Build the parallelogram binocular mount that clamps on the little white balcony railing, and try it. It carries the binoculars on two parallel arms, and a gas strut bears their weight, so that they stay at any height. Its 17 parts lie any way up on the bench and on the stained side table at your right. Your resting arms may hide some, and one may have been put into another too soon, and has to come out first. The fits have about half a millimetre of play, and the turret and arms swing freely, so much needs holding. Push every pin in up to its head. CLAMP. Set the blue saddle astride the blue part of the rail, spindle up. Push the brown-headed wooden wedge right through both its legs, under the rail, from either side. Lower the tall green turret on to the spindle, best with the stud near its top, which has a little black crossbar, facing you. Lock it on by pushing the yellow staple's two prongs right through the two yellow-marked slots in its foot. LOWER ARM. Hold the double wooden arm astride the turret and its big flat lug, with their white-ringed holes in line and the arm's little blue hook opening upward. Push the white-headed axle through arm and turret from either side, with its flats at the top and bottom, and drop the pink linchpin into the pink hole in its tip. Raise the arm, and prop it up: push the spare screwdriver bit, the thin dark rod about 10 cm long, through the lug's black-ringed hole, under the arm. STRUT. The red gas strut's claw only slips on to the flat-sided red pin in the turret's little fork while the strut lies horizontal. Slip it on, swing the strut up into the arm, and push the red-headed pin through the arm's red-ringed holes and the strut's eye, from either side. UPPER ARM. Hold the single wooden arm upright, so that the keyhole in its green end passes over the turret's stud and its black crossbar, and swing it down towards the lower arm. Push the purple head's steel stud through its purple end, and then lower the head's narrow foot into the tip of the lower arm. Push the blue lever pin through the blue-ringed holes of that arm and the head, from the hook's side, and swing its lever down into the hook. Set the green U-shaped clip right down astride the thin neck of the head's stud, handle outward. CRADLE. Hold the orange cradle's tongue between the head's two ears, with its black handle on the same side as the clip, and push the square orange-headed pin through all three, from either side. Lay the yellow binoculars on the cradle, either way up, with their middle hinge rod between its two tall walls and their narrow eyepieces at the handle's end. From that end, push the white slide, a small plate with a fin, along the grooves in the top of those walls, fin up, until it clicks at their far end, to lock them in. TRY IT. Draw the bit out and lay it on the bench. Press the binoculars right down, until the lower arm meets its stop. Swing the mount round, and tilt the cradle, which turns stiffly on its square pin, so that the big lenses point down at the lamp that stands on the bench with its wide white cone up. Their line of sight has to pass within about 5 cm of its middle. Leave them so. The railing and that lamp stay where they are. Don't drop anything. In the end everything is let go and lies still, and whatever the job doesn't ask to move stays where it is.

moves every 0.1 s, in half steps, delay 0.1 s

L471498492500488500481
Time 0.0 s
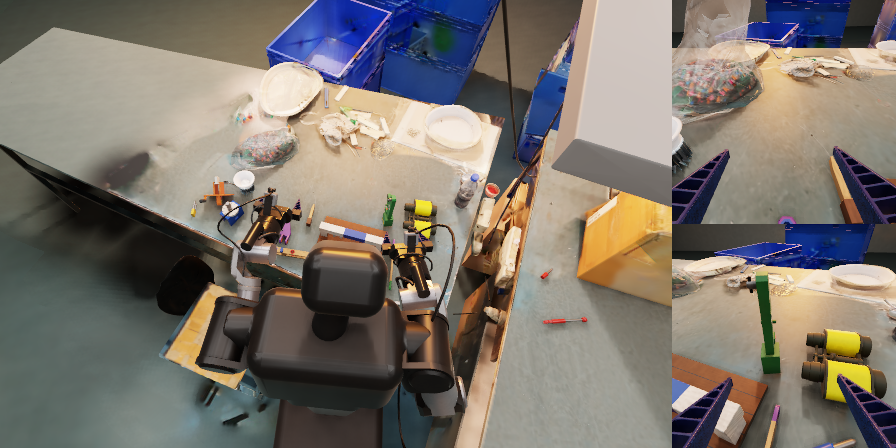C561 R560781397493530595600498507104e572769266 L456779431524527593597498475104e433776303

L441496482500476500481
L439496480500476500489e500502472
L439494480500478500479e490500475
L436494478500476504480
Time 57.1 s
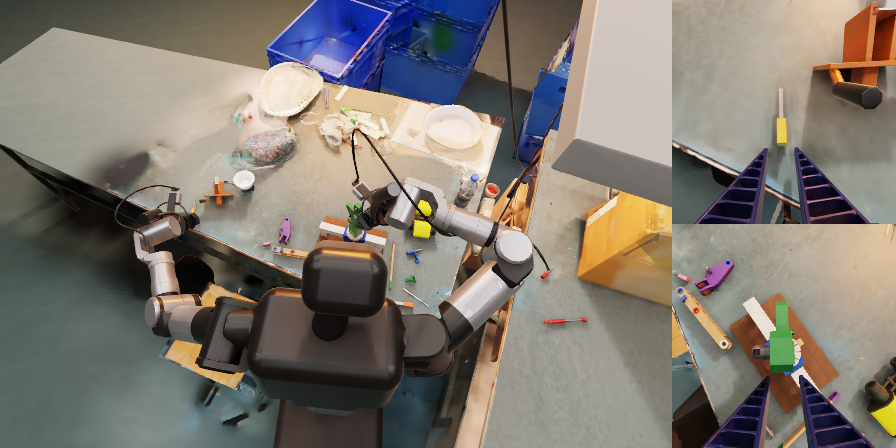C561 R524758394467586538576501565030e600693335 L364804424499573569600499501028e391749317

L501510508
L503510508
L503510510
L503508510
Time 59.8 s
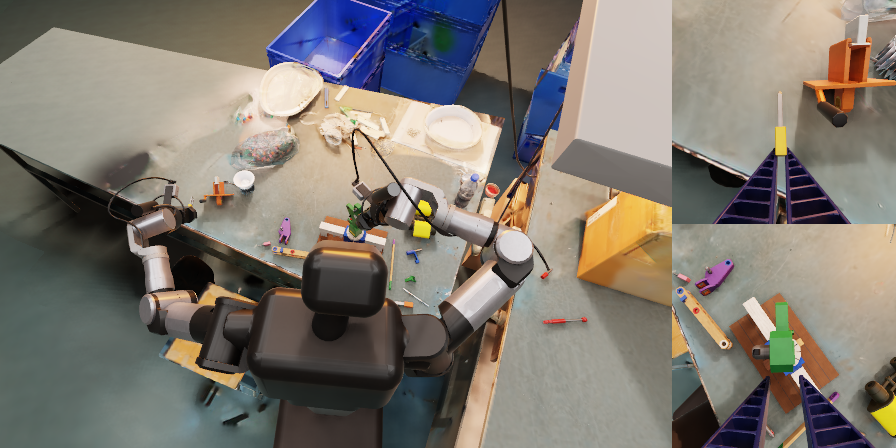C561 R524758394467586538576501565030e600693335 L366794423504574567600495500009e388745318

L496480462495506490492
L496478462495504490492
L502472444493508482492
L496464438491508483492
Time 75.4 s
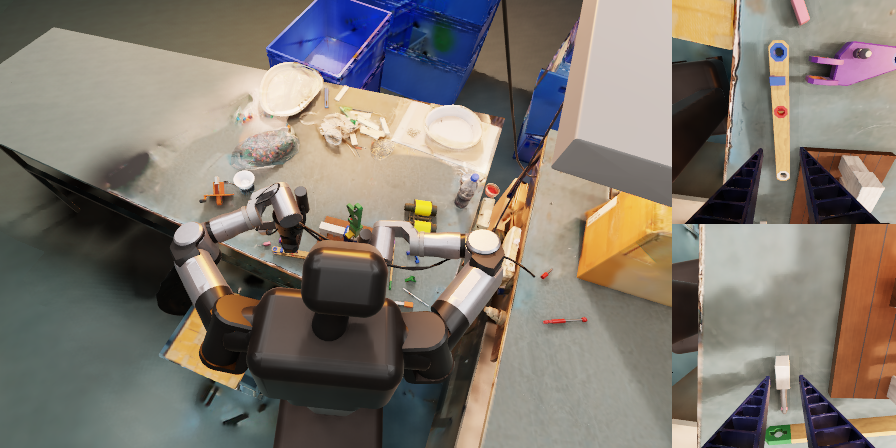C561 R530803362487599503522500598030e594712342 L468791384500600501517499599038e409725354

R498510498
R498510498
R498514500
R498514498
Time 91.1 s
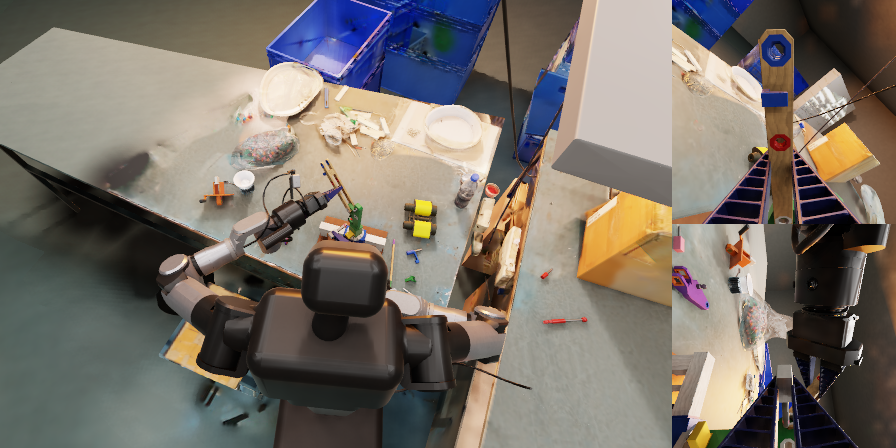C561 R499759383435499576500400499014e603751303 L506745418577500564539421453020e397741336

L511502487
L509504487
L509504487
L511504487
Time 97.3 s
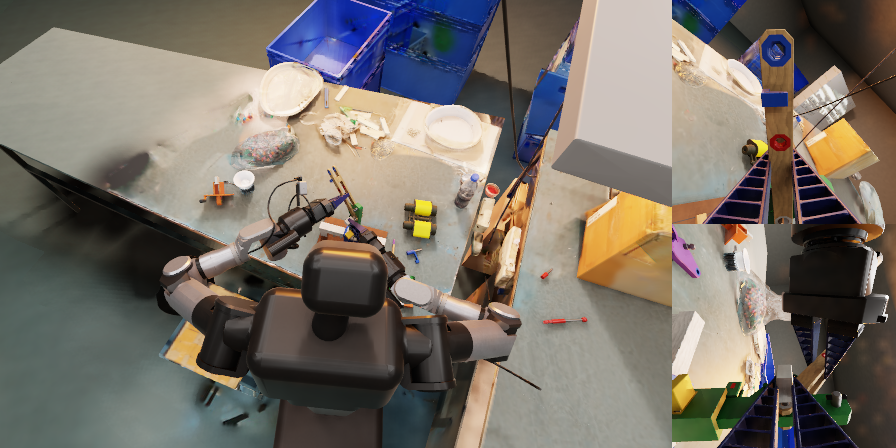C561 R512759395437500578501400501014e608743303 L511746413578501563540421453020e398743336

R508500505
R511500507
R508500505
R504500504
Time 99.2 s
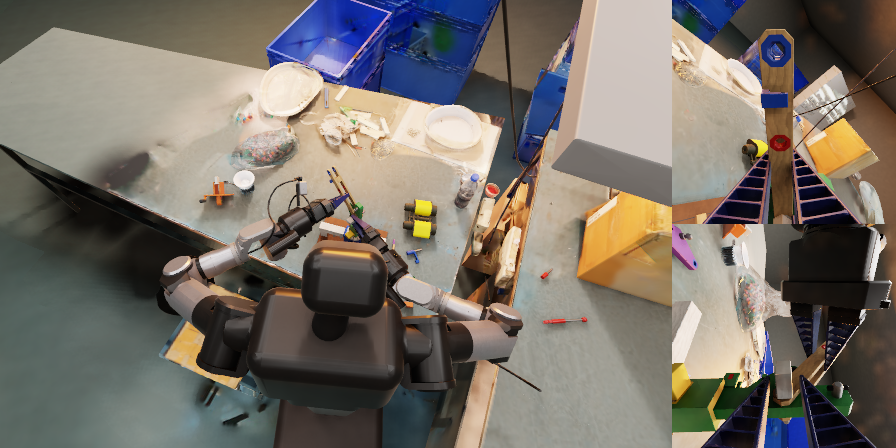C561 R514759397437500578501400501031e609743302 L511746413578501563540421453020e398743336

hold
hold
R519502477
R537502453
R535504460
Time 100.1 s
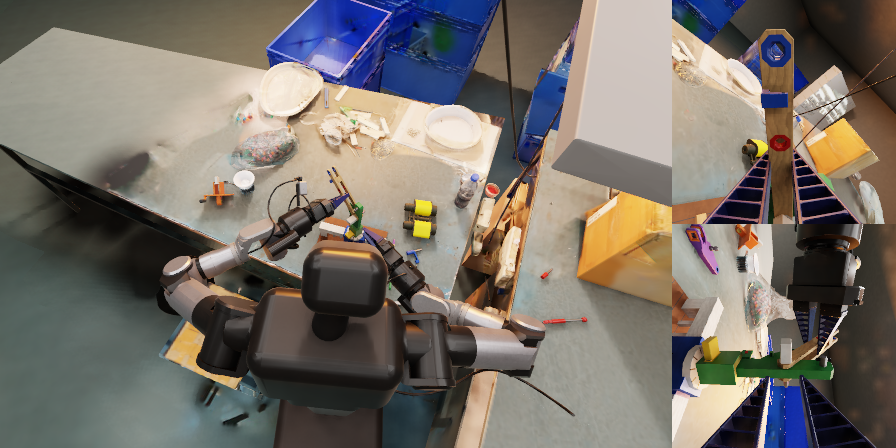C561 R524759384433504574494400500031e617730292 L511746413578501563540421453020e398743336

R528506474500478474500
R536506476502478468500
R536510476502478468500
R536510476502478468500
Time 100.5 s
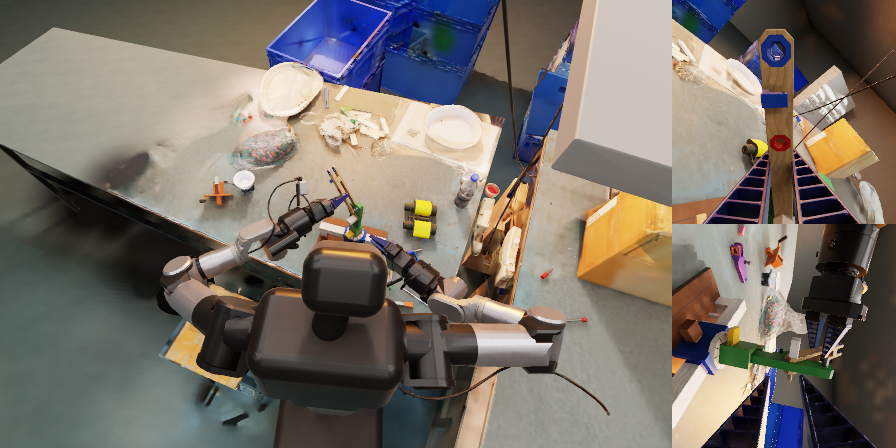C561 R530760378425517563476403498031e620713292 L511746413578501563540421453020e398743336

R539508477502478468500
R538508475502476470500
R539508477502476470500
R539506479502478470500
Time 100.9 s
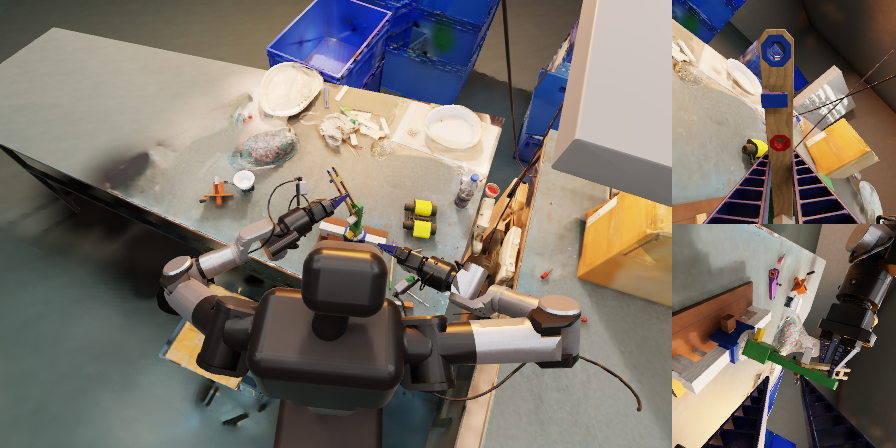C561 R537763372420535549456411491031e620696292 L511746413578501563540421453020e398743336

R539504479504478470500
R539504477504478470500
R536504476502478470500
R537506478502476470500
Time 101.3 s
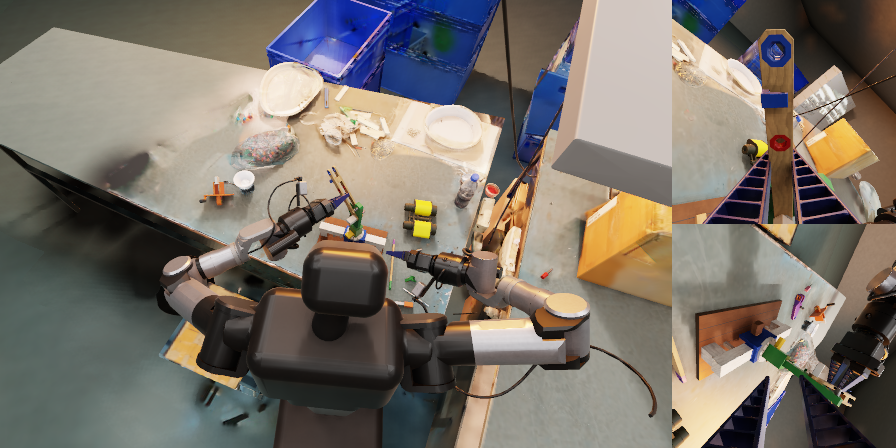C561 R544765366423552536440423482031e618686291 L511746413578501563540421453020e398743336

R537506478502476470500
R536516476500476468500
R536526470500472466500e463428543
R534532470498474468500
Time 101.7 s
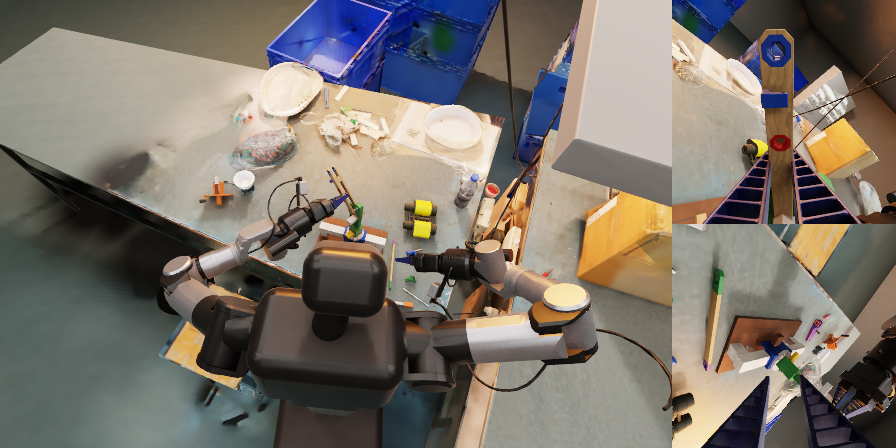C561 R552767361431568525428438469031e614676293 L511746413578501563540421453020e398743336

R536534470500476470500
R536532472500476470500
R536532472500478470500
R534532472500476470500
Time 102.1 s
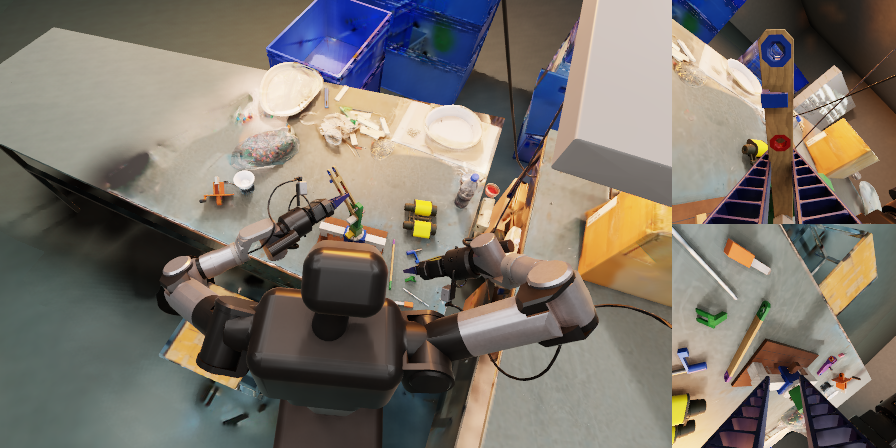C561 R560774355445582513423455455031e606666301 L511746413578501563540421453020e398743336

R534532470500476470500e453462543
R534532472500476470500
R536532470498476470500
R534530470500476470500
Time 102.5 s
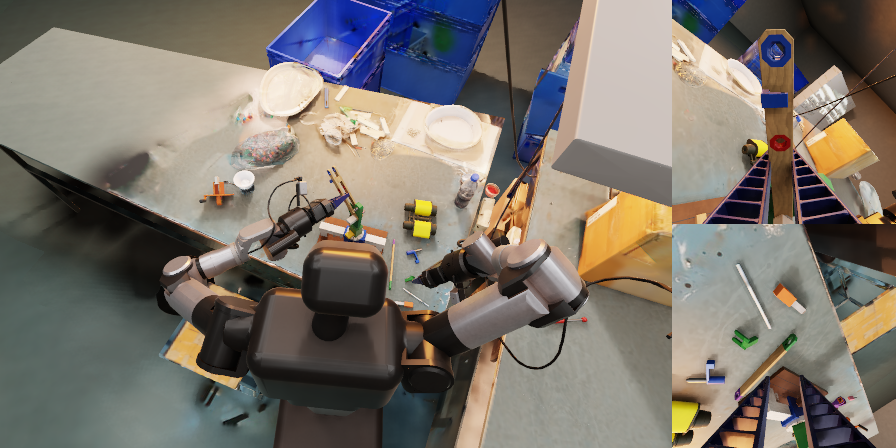C561 R567781349463593506423473442031e597659309 L511746413578501563540421453020e398743336

R534530470500476470500
R530530470498478472500e449484543
R525524476499482478500
R519520479499486482500
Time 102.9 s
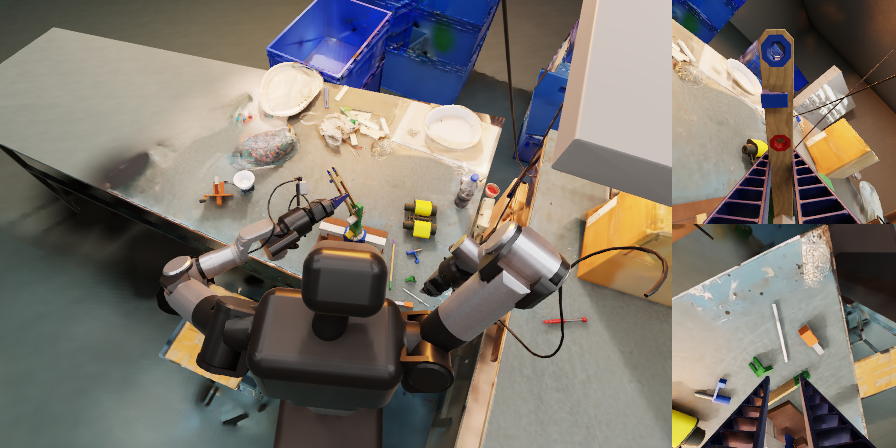C561 R575787344483599502430489429031e588655316 L511746413578501563540421453020e398743336

R509512487499492490500
R507508489499492492500
R511510491499492490500e475498522
R509510489499492492500e475500522
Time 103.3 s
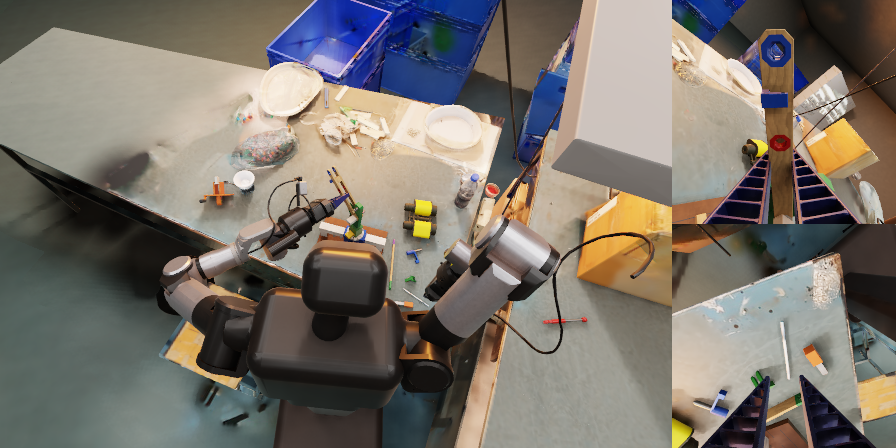C561 R578789342492600501434495425031e584655320 L511746413578501563540421453020e398743336

R509510489499492492500
R509508489499494492500
R507508489499494492500
R507508491499494492500
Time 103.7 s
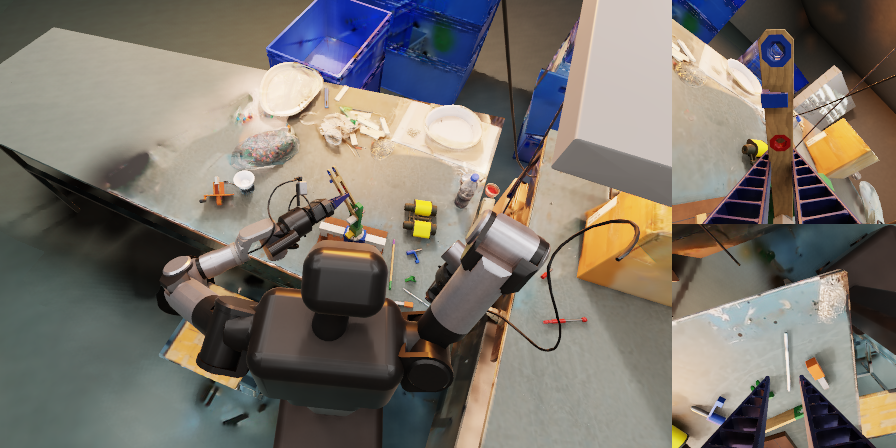C561 R580791340498600501438499422031e581655323 L511746413578501563540421453020e398743336

R504504494500496496500
hold
hold
hold
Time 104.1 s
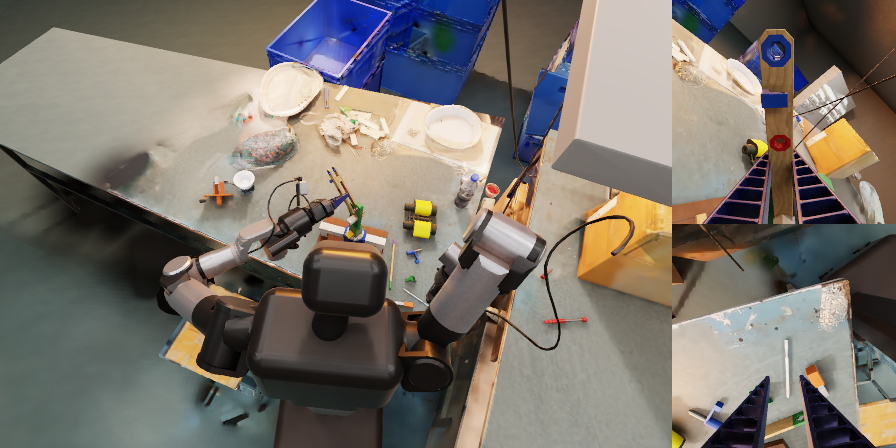C561 R581792339500600501439501420031e580656325 L511746413578501563540421453020e398743336

hold
R494526502500498500492
R492548503500500500492
R490548501498500502495
R492538503
R496524502
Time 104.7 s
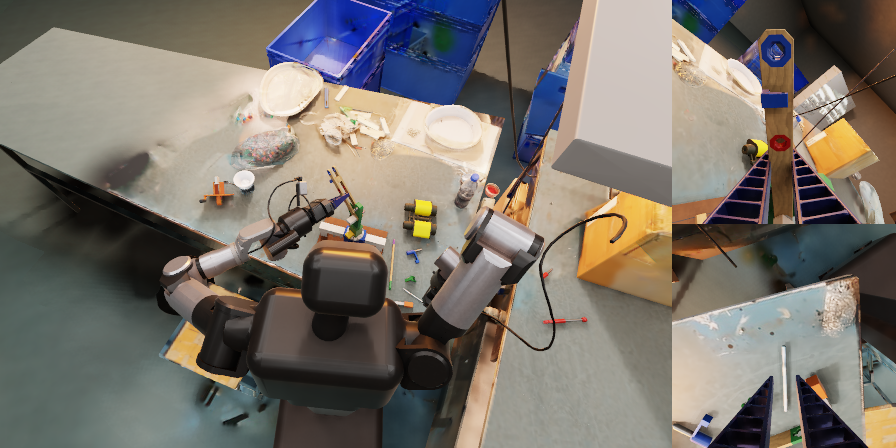C561 R579800339500600500440500420024e584662329 L511746413578501563540421453020e398743336

R498520502
R500520502
R500520502
R500516502
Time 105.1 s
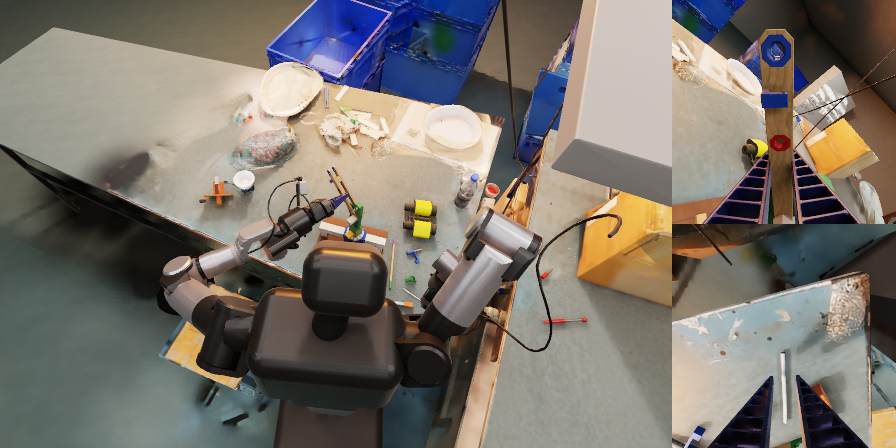C561 R579804339500600500440500420024e586666332 L511746413578501563540421453020e398743336

R500516502
R500510502
R500508502
R502512504
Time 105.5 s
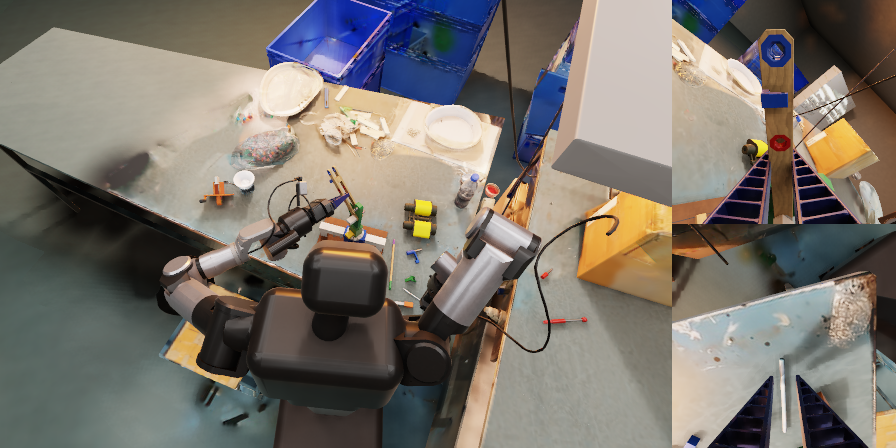C561 R578807339500600500440500420024e587669333 L511746413578501563540421453020e398743336

R502510502
R500504502
R500500500
R500500500
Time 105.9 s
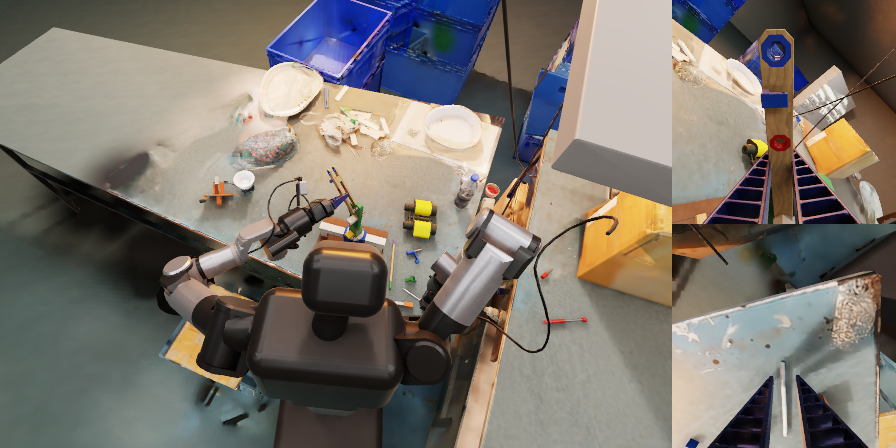C561 R579807339500600500440500420024e588670333 L511746413578501563540421453020e398743336

R498492500
R498492500
R500496500e498496498
hold
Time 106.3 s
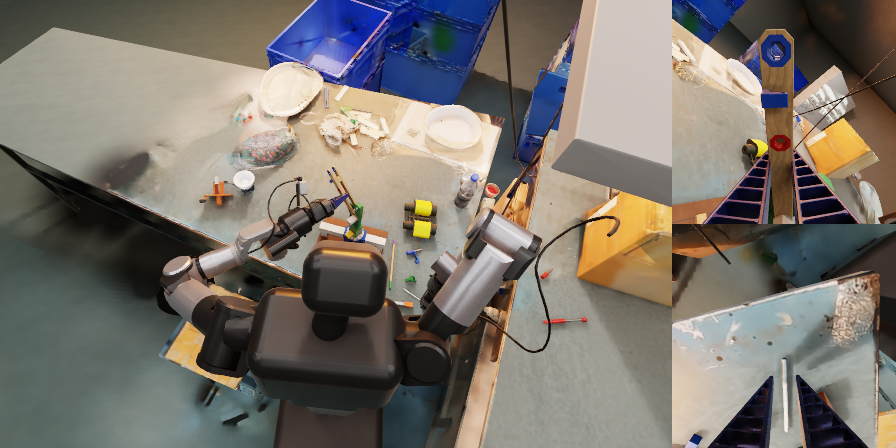C561 R579806339500600500440500420024e587669333 L511746413578501563540421453020e398743336

R498502500
R498502500500500500476
R500502500500500500476
R500500500500500500489
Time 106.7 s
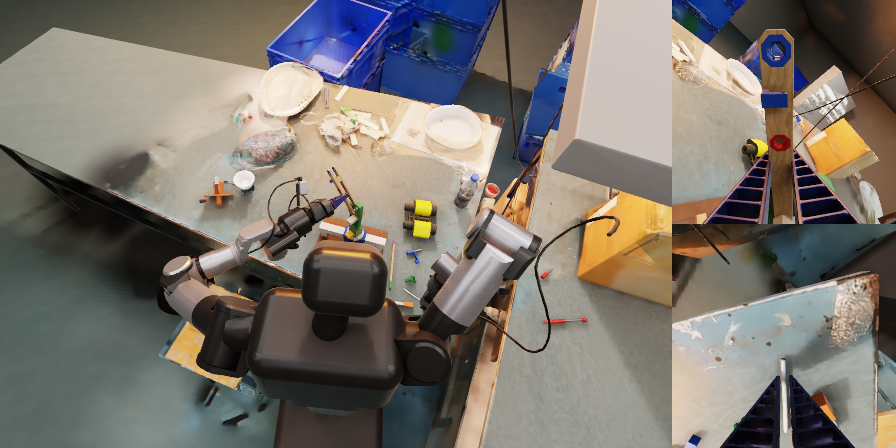C561 R579806339500600500440500420006e587669333 L511746413578501563540421453020e398743336

hold
R500500498
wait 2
R500476500
R500454498
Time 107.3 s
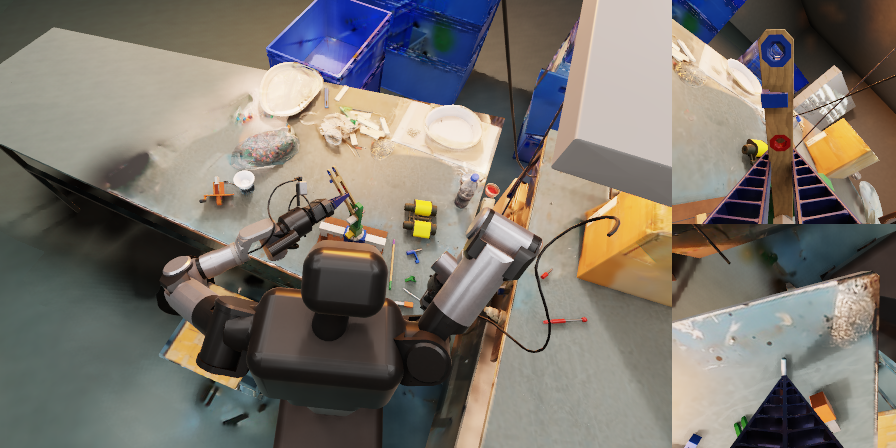C561 R579806339500600500440500420000e587667332 L511746413578501563540421453020e398743336

R500444502
R500446500
R500468502
R500490502
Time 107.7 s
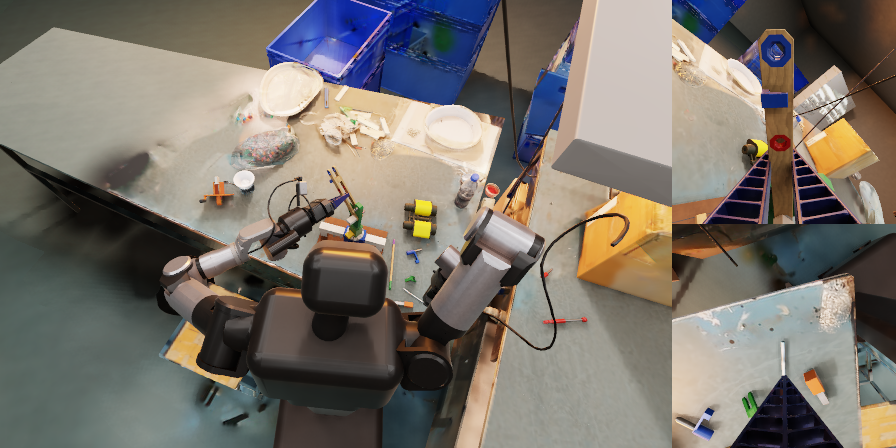C561 R579796339500600500440500420000e582659327 L511746413578501563540421453020e398743336

hold
hold
R498484500498502500530
R498470502498502498530
R500478504500500498521
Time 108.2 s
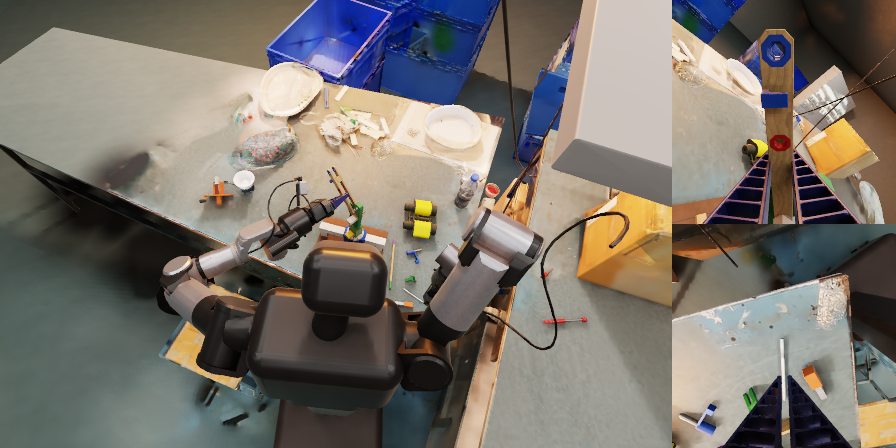C561 R579793339500600500440500420017e580657326 L511746413578501563540421453020e398743336

R500494500
hold
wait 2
R500526500500500500494
R500546500500500500494
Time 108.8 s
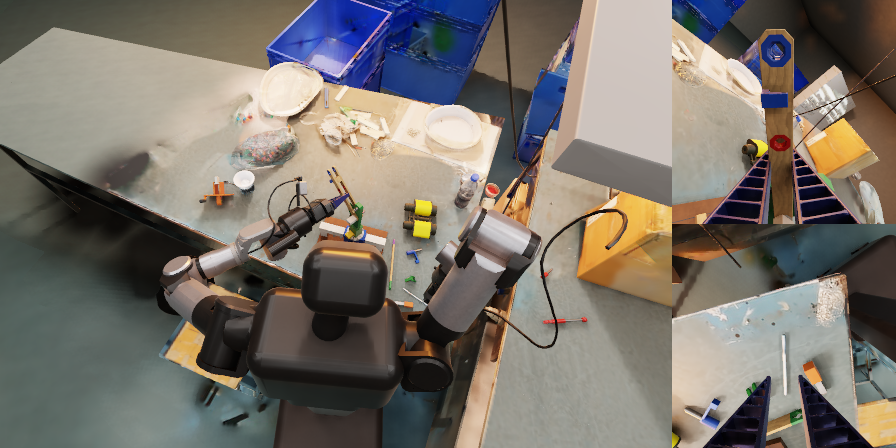C561 R579793339501600500440500420028e579656326 L511746413578501563540421453020e398743336

R500548500
R500538502
R500524502
R500520502
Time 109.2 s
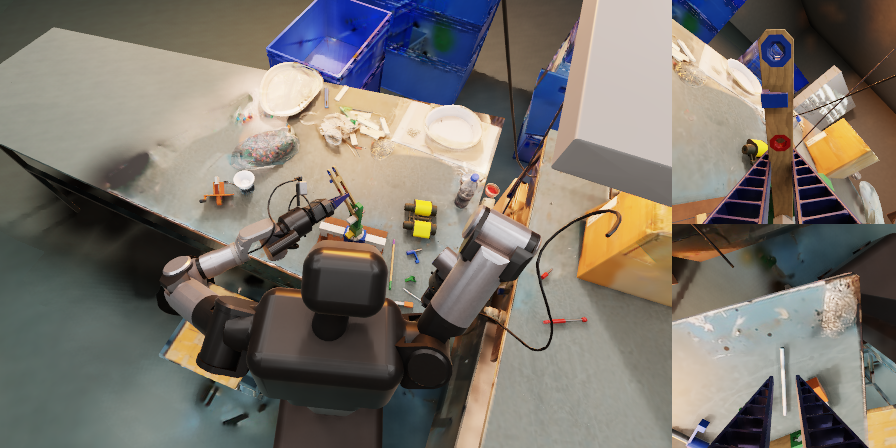C561 R579801339500600499439500421024e583663331 L511746413578501563540421453020e398743336

R500520504
R500520502
R502516504e520518501
R502514504e520516499
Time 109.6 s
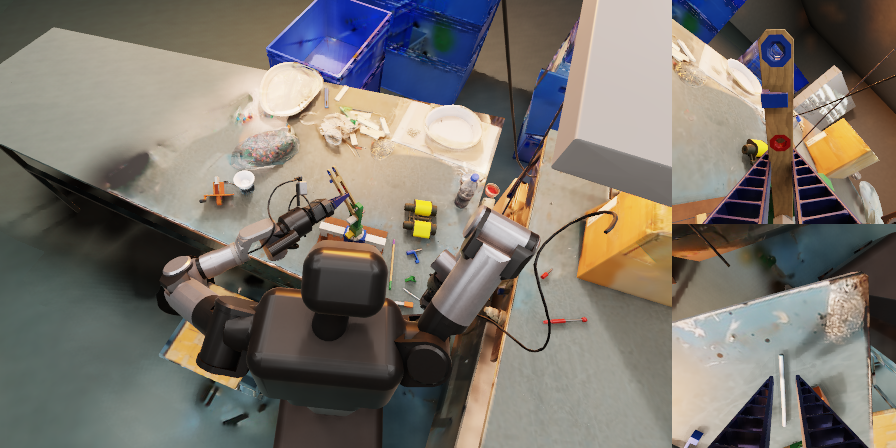C561 R578805339500600499440499420024e585667333 L511746413578501563540421453020e398743336

R500514504
R500516502
R502512502
R502504504
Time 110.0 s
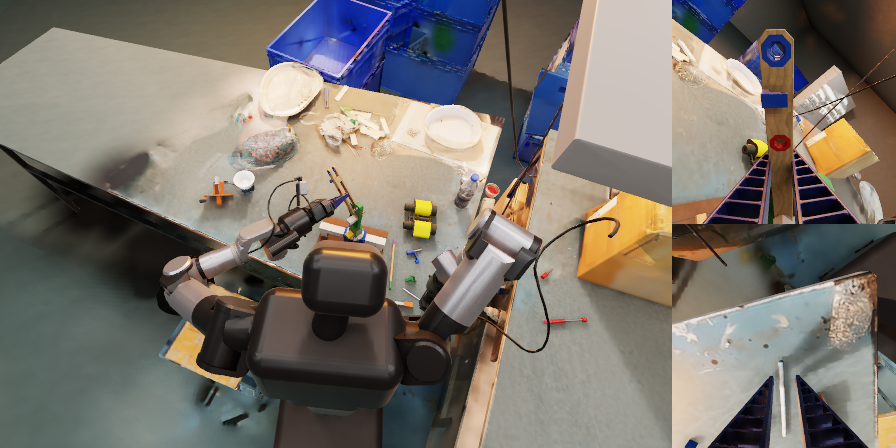C561 R578807339500600499439499421024e588670333 L511746413578501563540421453020e398743336

R500500500
R500500500
hold
hold
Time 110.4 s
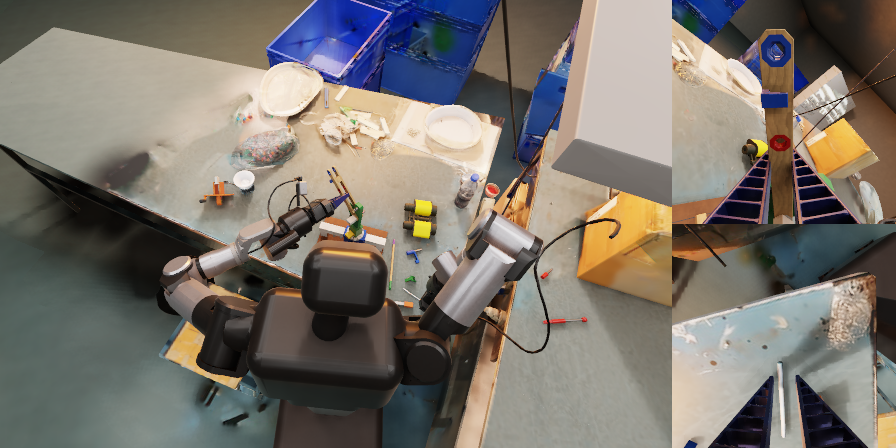C561 R578807339500600499439500420023e589670333 L511746413578501563540421453020e398743336

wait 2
R500502502
R500502502500500500476
R500502500500500500476
R500502500500500500489
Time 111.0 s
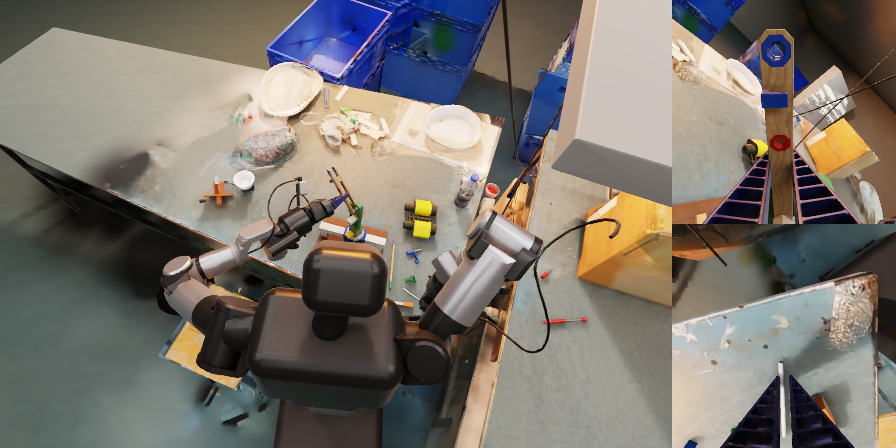C561 R578808339500600499440500420008e589670333 L511746413578501563540421453020e398743336

hold
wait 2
R500478500
R500456500
R500446500
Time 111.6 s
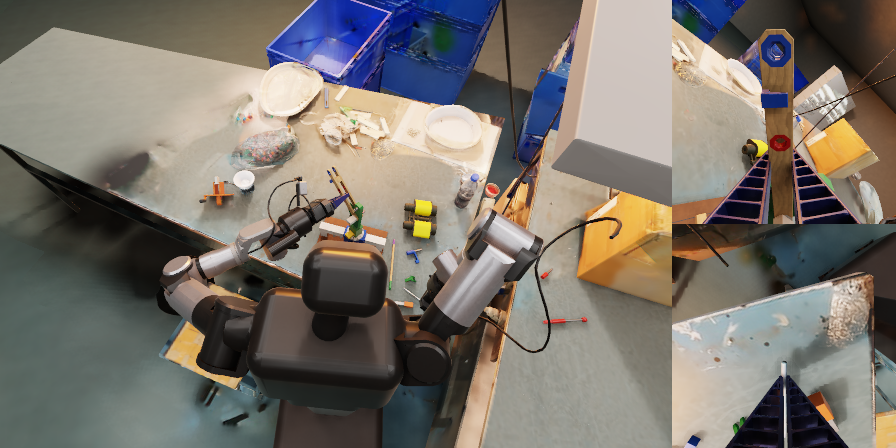C561 R578805339500600499440500420005e587667332 L511746413578501563540421453020e398743336

R500446498
R500468500
R500490500
hold
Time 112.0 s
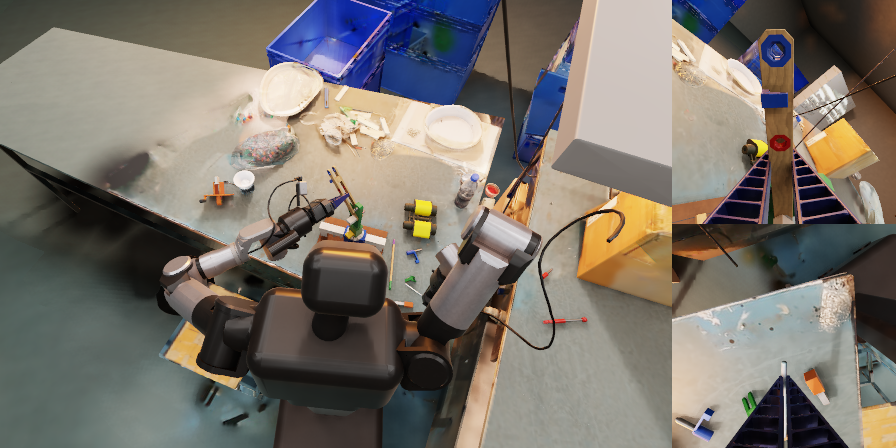C561 R579796339501600500440500420005e581659328 L511746413578501563540421453020e398743336

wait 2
R494490526504494502496
R485478553510486501496
R485474571514482499496
R489484545508488499496
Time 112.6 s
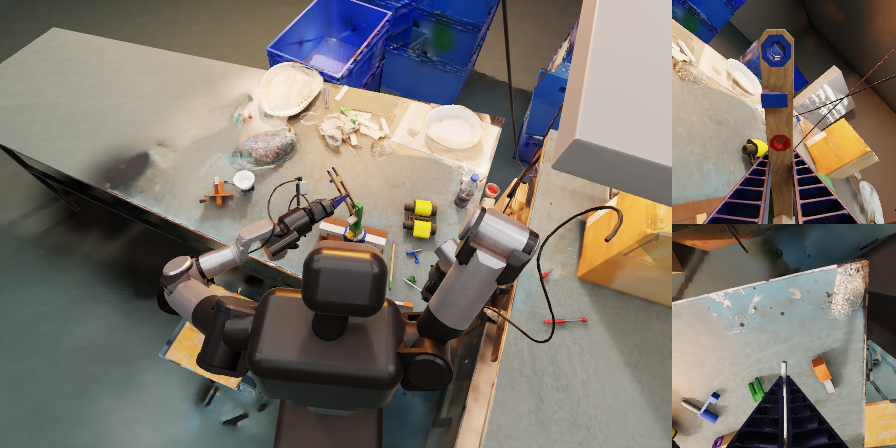C561 R577794345500600504444503417005e579657328 L511746413578501563540421453020e398743336

R491484545508488499496
R486478559512484501496
R483474573514482501496
R489484545508490499496
